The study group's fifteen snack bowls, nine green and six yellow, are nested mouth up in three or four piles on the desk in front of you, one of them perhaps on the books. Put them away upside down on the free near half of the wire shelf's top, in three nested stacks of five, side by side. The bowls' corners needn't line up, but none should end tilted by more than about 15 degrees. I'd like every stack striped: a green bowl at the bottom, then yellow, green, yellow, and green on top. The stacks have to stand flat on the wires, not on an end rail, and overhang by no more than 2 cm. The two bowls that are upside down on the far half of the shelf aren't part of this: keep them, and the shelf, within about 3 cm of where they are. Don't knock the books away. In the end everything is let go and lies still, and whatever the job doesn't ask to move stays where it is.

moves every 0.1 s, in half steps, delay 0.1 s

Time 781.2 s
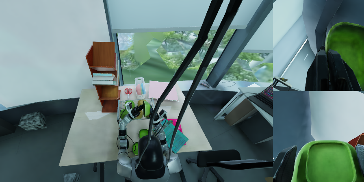C548 R519656352464418545490551585057e548732308 L512664361567428518472453416002e474723314

R500496500502500501460 L501504503
R496496495503498499460 L504504502
R497496496503498499460 L504504502
R496496498501498498460 L502504501
R497496496
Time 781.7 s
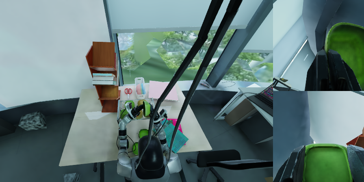C548 R520656353465418545490551585049e549732309 L512664361567428519472453416002e474723314

R497496496
R497496496
R497496496
R499498497
hold
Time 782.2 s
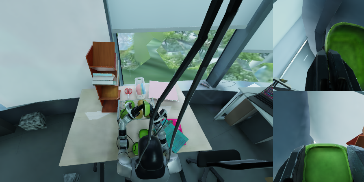C548 R520656353464418545490551585049e549732309 L512664361566427518472453416002e473723314

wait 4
R501498498 L499502502499498502529
R504498497 L497502501499498502529
R512502504501502498490 L491508495503500504520
R520508513499502497490 L486508488508500507500
R521516520503502486490 L482518483516498517500
R519522528504500475490 L482524479522496526500
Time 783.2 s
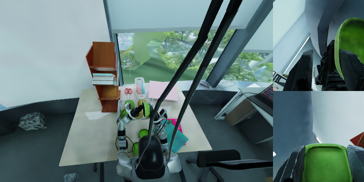C548 R520655351459418540489547587049e552731310 L511668360572433518476452415030e470723313

R507532533504500463490 L486532472528496533500
R503532533505498462490 L489540469528498536500
R496538537505498462490 L492548464530498537534
R492540541507498463490 L491552461530498537534
R488544543507498461490 L492556459530498537521
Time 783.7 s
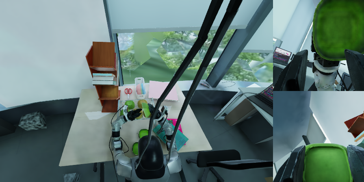C548 R517661354434431530498542591049e563725314 L509679354588454509490464407060e461722310

R482550547507500458490 L492558459531496535500
R478554549508502456490 L493562458531498535500
R475556550508502456490 L493564458533498536500
R490540540504504472490 L495536472523498524500
R488540539505504473490 L495538475523498524500
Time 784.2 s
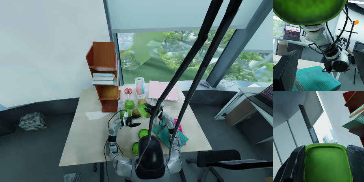C548 R510670360416450521503534594049e568717318 L508694347597477505499478403063e454723303

R485540540507504470490 L495548472524498527500
R491532538507506474490 L494540477523498521500
R490540540505506473490 L495542475524498522500
R484542542510504469490 L494550474526498528500
R491532538509506475490 L493540480522498523500
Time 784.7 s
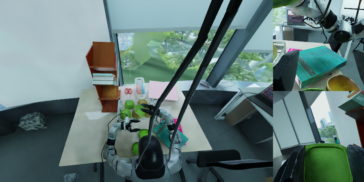C548 R503679364405470513505526596049e566710322 L508707341600498504504491400063e450725297

R492536541508506473490 L494540481523500524500
R487540541510504469490 L495550479525500529500
R481546544515504460490 L494564477530498537500
R481552544513504459490 L494562477532498538500
R493536535510506473490 L496536486523500524500
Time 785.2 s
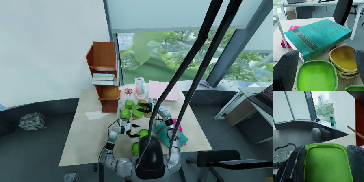C548 R497688369400496509508516598049e561702326 L508721336598521505504508400063e447725291

R496534532510504473490 L496530491521500525500
R496530529512502474490 L495530493521500525500
R496524528511504476490 L494530490521498525500
R502528526509504475490 L495524493520498522500
R503524524511504476490 L496520495520500522500
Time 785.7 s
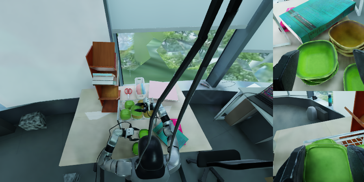C548 R494695372401515506508509599049e554695328 L507729333592538509501520402063e445724288

R499520522510502478490 L495518497518500521500
R505518521509504484490 L496514500514500517500
R508516518508504486490 L496508500514498517500
R509514516508504486490 L495506502514498517500
R506514514508504486490 L495506502515498519500
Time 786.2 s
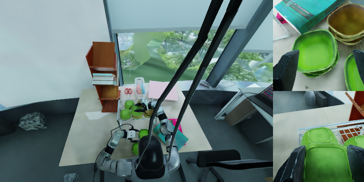C548 R492700374404529505506504600049e548690328 L507733332586549512498529404063e444723287

R508516515508504486490 L495506502515500519500
R509510514507504490490 L495502502511500513500
R509502514505504496490 L495498504508500507500
R509498512504504500490 L495494504
R508498511 L495494504
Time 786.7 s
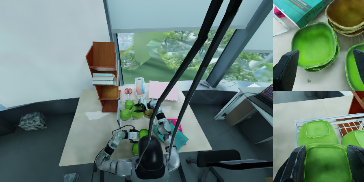C548 R492702374406535505506501600049e544688328 L507735332582555515494533406063e443721287

R508496511 L495494504
R506496510 L494494506
R505496507 L495494504
R503498504 L496496503
hold
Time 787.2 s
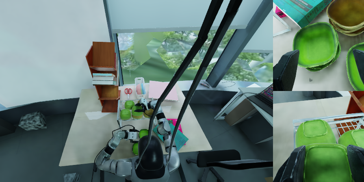C548 R493702375406534507507500600049e544688327 L507734333582555516495534406063e443721287

hold
hold
hold
L514518496498504499467
L527534492498508499467
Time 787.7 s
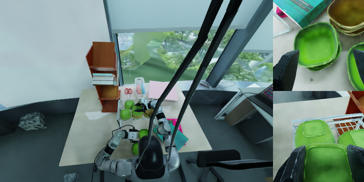C548 R493702375406534507507499600049e544687327 L507734333582555516494535406051e443722287

L525532491498508499479
L524530490498508499500
L523526492501510498500
L524526493499510497500
L522522493499510497500
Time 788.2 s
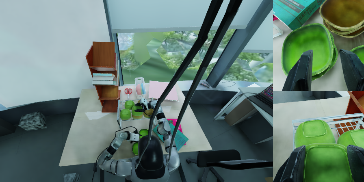C548 R493702375406534507507499600049e544687327 L512741331583555510489534407030e446725288

L519518494499508497500
L516516495501508498500
L514514496501508498500
L511508497
L511508497
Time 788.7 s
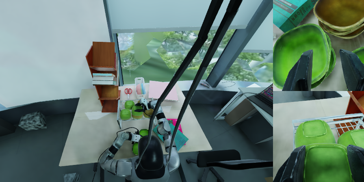C548 R493702375406534507507499600049e544687327 L514745330584554506485534407030e448727289

L513510498
L513508498
L510504499
L508500498
L508498498
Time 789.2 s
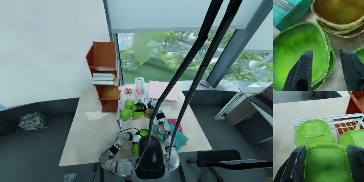C548 R493702375406534507507499600049e544687327 L515747330583555506484534407030e448728289

L505496498
L505496498
L505498498
L504498497
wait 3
R500514500
R501528498
R499536497 L501500498
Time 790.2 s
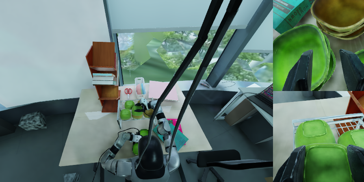C548 R493704375406534507507499600049e544689328 L516746330584554506484535408030e449728289

R499532497e529536504
R497522496
R496520498
R500518500
R502516501
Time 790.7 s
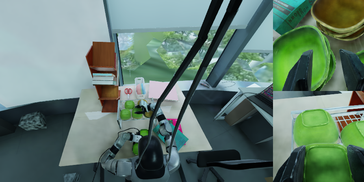C548 R493709375406535506507499600049e548694328 L516746330584554506484535408030e449728289

R502510501500502500522 L498502499499502502470
R502506501500502500522 L498502499499502502470
R502504501497502501519 L498500499500502500484
R502504501
R504504502
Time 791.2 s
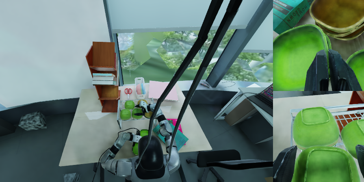C548 R493710375407535507507499600069e548695328 L516747329584554505483535408002e448728289

hold
hold
R502482501 L500470500
R502462501 L500440500
R505442498500500513500 L499424497499498490499
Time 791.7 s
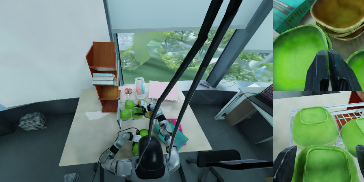C548 R493708375407535508508500600069e550695328 L516742330584554505483535408002e448727289

R507434495500502530500 L497430494494494481499
R515430490498502542500 L488430489492490468499
R516430483497500548500 L481424485491490461499
R523428478498500551500 L476412485491488457499
R529426475498500551500 L475404484494488456499
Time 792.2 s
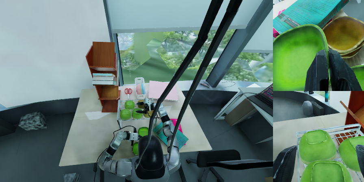C548 R497696374401509509510505599069e557699327 L513727327593535508496531405002e446725286

R534430471499500549500 L474404486493488458499
R536432467498500546500 L474408488492490459499
R526448473499500536500 L481432492496492470499
R530450470497500535500 L485434494494492469499
R533454468495500538500 L484428496493490467499
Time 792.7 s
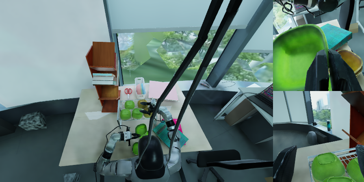C548 R504686368403480511509511599069e565708323 L508709325599509514511525404002e444726280

R533460472496500532500 L486438497493492471499
R532456470497502535500 L488434501493492471499
R539460466493504537500 L491428504490492467499
R532466470495502531500 L492438502492494473499
R531462464495502534500 L496438507490492472499
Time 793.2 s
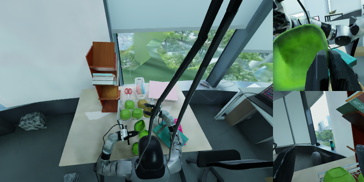C548 R511681363409460515508518598069e569716318 L505694326597489520522518404002e445726280

R533464463492502536500 L498430512490490467499
R529474468493502530500 L499444511492492473499
R530468466494504533500 L503444515488492471499
R532472462490506535500 L508436523488490467499
R526478469493504530500 L508450518492494473499
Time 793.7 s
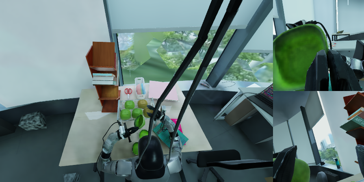C548 R517676356423440522505528596069e569725311 L505678329590467529533507406002e446726286

R526476469493504530500 L511454522488494471499
R527480467487506536500 L515446531488490467499
R527482462484508542500 L521436532488490459499
R522480467486510538500 L523448533488490464499
R516484475489508528500 L519468528489492474499
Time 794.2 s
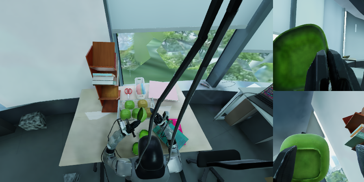C548 R523671349442425531501538593069e565733303 L508665335576447537539491408002e453728296

R510490481489506524500 L517476523492492477499
R503494486489504521500 L515480522491492479499
R502496488489504521500 L516480517493494480499
R499498490491504516500 L515484515494494486499
R498500492494504511500 L512490511497496489499
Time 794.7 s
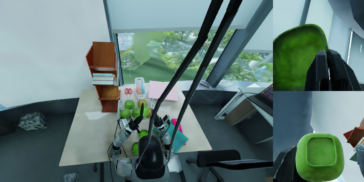C548 R525668346458418539497544590069e558738298 L510659339565438544540479411002e461730302

R496500495493504510500 L511492508497494489499
R495500497491504513500 L512490507497494485499e525506509
R495498497490506515500 L513488505496494482499
R495498497491506516500 L513486505496494482499
R495500497493504512500 L512490502498496487499
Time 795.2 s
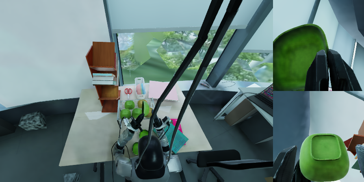C548 R526667346468417544496548588069e554739296 L511657341556432548541472413002e466731304

R494504499495502504500 L511496501500496496499
R492506498 L507500499
R493506496 L508500498
R493504496 L506500497
R492504498 L506500497
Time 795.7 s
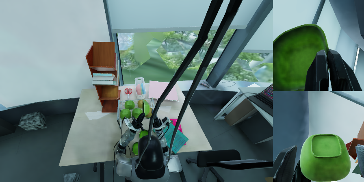C548 R526667346472416547496550587069e551739295 L511656341552431550542470414002e469731305

R494504499 L505500498
R496504498
hold
hold
hold
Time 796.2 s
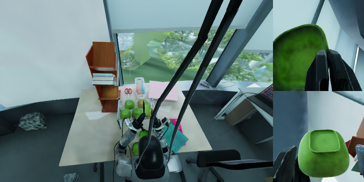C548 R525668346471417547496550586069e551739296 L512656341553431549542471414002e469731305

hold
R491482509504498500500
R484464517507496499500
R478456524507496499500
R480464528503496499500
R483470527503496499500
R485470524503496499500
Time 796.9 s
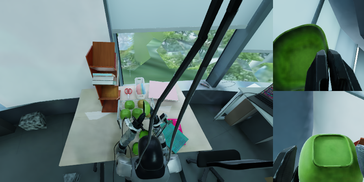C548 R520659349469414541494544589069e548735304 L512656341553431549542471414002e469731305

R489476521503496499500
R491480518
R494490511500498500460
R500494504500498500460
R498496499503498499460
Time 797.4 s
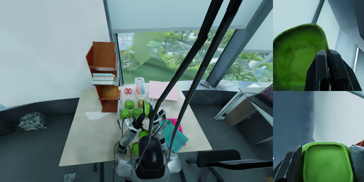C548 R519656352469414540493544589049e547732308 L512655341552430549541471414002e469731305

R495496497503496499460
R495496497503498499460
R495496497503498499460
R497496496
R497496496
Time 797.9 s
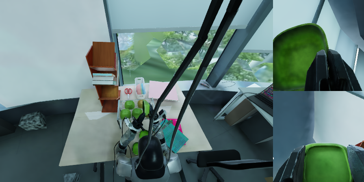C548 R519656352469414540493544590049e547732309 L512655341552430549542471414002e469731305

R497496496
R499496497
hold
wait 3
R503498499 L497502501500500500528
R505500498 L496502500500500500528
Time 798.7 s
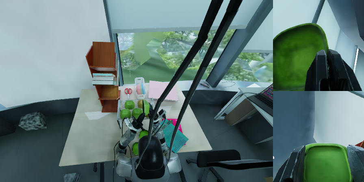C548 R519655352468413538492543590049e548732309 L512656341553431549542471414010e469731305

R513502505 L496506495502502501520
R522506514495502497490 L492504489506504501500
R528510524490508490490 L501510480510508510500
R529512531487514482490 L512514474516514517500
R526514537482520474490 L522524471519518524500
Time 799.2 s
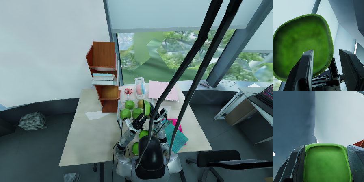C548 R521655353463416540496544590049e552731310 L514659339560434545540477411029e466732303

R525514543479522468490 L529530472521520525500
R522516544479524468490 L534536471521520525534
R522518548479524468490 L539542469522520527534
R521524550477524467490 L539548469522518527521
R521526554477526467490 L541554470521518529500
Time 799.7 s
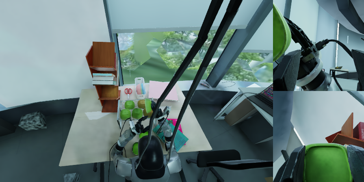C548 R523658360450434556522552582049e561726313 L523669332579444524527497404062e462732301

R520532556477526467490 L539558469522520527500
R520534556477526467490 L537562470522520527500
R518538555477526467490 L530566470522520527500
R516540554477526467490 L525566470522520527500
R513546552477526467490 L519570474522520527500
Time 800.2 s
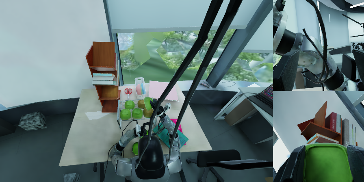C548 R524664370446457572549553569049e568720316 L532684326593462504510514401063e460732299

R514548551478526465490 L513570475522520527500
R514552546478528465490 L505572478522520526500
R515554544478528465490 L501574478522520526500
R513556539478528465490 L493574483521522525500
R514556537478530465490 L488574484522522526500
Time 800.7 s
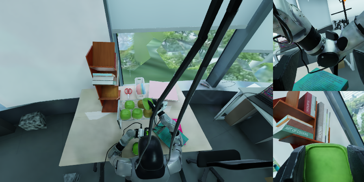C548 R522675378448484584571546553049e570715318 L535702320598485484489526404063e458731298

R513558534479530464490 L482572488522522526500
R513558530480530465490 L477570488522522526500
R517558527480530465490 L473568490522524526500
R516556525480530465490 L470566493522524526500
R515554522480528465490 L468560496523524524500
